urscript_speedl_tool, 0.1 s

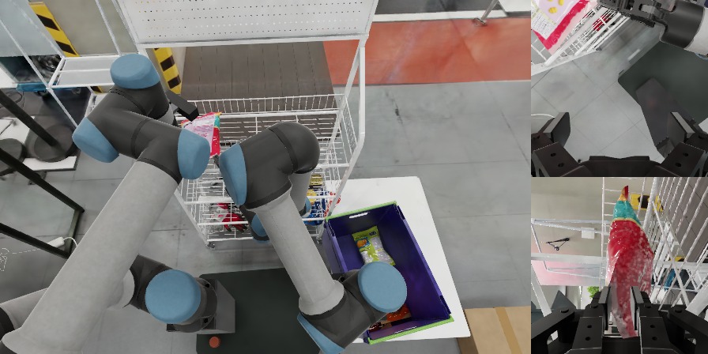R -168 878 530, -56 9 82, 11 99 -3, 18. L -241 670 416, 0 100 -2, 78 -1 -62, 85. Camera 985, -1 88 47, 100 1 0

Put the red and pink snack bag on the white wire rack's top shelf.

speedl(in_tool([0.009, 0.026, 0.026, 0.00, 0.00, 0.00]), a=5) # right
rq_move(200) # right
speedl(in_tool([0.000, 0.000, 0.000, 0.00, 0.00, 0.00]), a=5) # left
rq_move(0) # left
